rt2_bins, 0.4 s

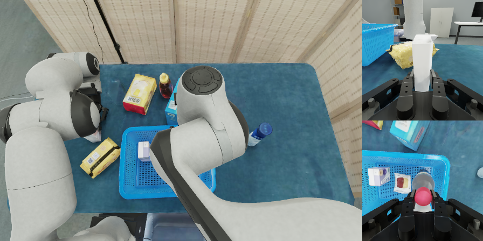R 355 -6 235, -1 1 -100, 22 -98 -1, 28. L 409 414 37, -93 -24 -27, -24 97 0, 27. Camera 170 6 843, 36 4 -93, 11 -99 0

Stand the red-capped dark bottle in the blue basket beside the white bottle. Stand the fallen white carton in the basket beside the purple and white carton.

0 128 128 128 127 127 128 106 127 128 130 128 130 128 53
